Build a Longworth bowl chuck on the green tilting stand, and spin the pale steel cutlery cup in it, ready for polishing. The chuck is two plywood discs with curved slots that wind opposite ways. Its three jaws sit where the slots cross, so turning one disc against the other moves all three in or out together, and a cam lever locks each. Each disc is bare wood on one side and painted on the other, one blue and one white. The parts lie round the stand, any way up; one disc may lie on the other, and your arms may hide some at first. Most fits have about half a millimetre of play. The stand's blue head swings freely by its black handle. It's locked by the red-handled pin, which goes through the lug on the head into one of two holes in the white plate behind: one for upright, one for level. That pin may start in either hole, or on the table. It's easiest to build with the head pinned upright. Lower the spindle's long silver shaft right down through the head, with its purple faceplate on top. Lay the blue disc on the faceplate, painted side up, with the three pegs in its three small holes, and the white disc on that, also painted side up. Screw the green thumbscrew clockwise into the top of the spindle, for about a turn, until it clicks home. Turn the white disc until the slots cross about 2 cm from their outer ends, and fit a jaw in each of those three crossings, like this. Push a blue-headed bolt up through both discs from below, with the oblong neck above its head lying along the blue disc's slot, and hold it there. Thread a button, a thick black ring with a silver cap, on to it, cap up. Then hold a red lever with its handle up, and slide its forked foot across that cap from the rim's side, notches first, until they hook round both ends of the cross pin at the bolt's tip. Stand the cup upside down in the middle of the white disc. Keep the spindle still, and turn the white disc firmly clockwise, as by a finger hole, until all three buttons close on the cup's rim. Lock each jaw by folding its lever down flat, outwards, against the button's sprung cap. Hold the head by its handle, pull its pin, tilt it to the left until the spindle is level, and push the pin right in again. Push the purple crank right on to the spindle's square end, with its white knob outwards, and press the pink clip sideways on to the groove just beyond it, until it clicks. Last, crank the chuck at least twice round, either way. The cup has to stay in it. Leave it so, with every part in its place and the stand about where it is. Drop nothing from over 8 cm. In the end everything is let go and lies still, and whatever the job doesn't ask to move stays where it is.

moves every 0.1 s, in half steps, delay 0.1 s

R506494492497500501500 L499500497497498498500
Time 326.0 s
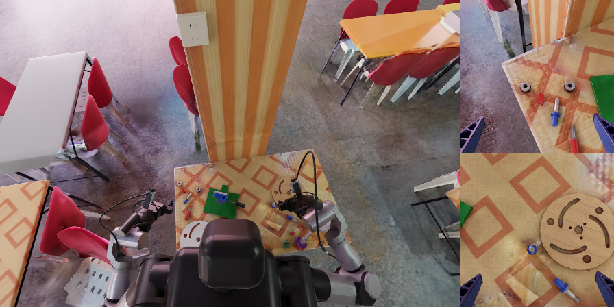C561 R567760324483583553596503527104e606718236 L409758327519558579596504474104e391732210

R514488483 L499498494493498493500
R520486482496502499500 L499496494493498493500
R516486480494502498500 L495498494492496494500
R517484483 L497498493492496494500
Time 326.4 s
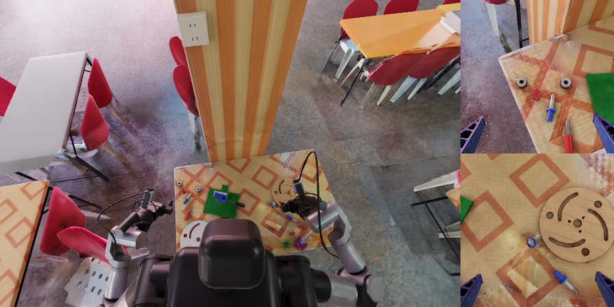C561 R569757320483585550596504527104e607717234 L409758325521562576597497476104e390731211

R516486480496502499500 L496496495492496494500
R513490485 L498496496493498495500
R514488487497500501500 L496498495495498494500
R515486481496500499500 L497498493493498493500
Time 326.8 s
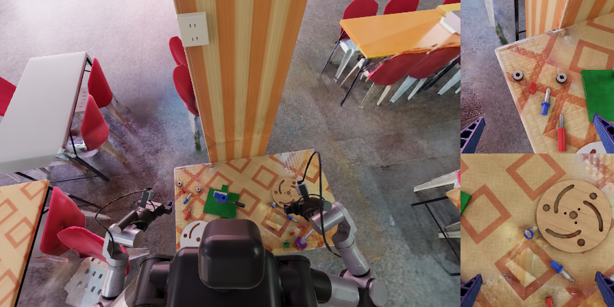C561 R572755317483586548596505526104e608714232 L409758324522564573597492478104e388730212

R518486481e510474482 L495498494492496494500
R516486480497502501500e509472480 L496498495492496494500
R518486478496500499500 L497498493493496493500
R518486481496500499500 L496496492493496493500
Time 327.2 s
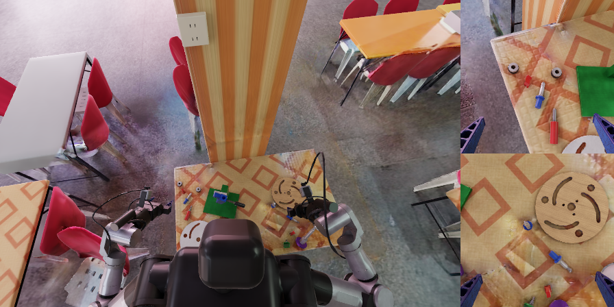C561 R575752313483588545597505526104e609711229 L408758322524568570597485481104e386728214

R514488487 L496498495493498495500
R514488487 L497498498493498495500
R515488481497500501500e506476480 L497498493492496494500
R516486480e508470478 L496498492492496494500
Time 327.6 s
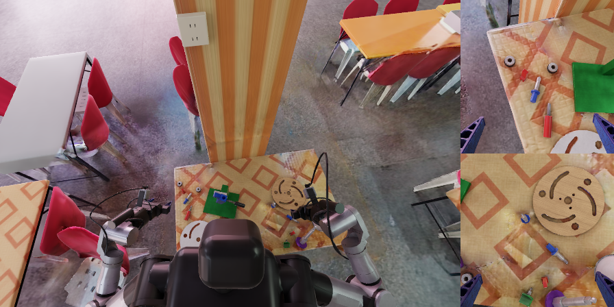C561 R578749309483588543597506525104e609709226 L408758321525571566597480484104e384727215

R521486480497500498500 L496498495493498493500
R518486481 L496496495493496493500
R518486481497500501500 L495496494490496493500
R512490486e503476485 L498498496493498495500
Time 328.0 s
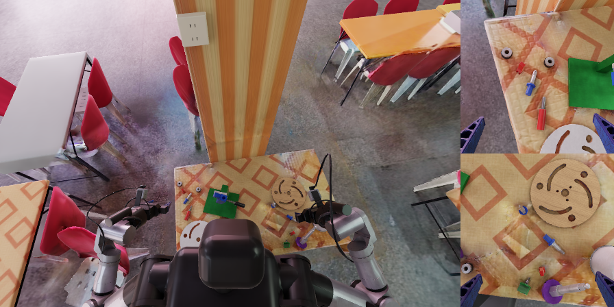C561 R582746305483589542597507525104e610705222 L407757319528573562596474488104e382725217

R512488486498500499500e504472481 L497498498493498495500
R516488480 L497498493493496493500
R518486481498498499500 L495496494493496493500
R518486481 L497498493492496494500
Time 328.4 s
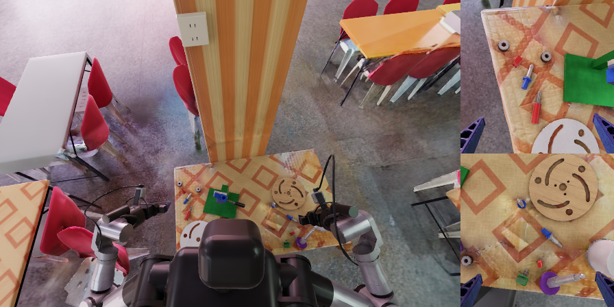C561 R584744302483590540596506526104e610702219 L407757318530575559595469491104e381724218

R518486481e499476477 L497498493492496494500
R516486480497498501500e500468476 L497498493491498492500
R513490485 L495498497495498494500
R515488486 L495498497493496495500
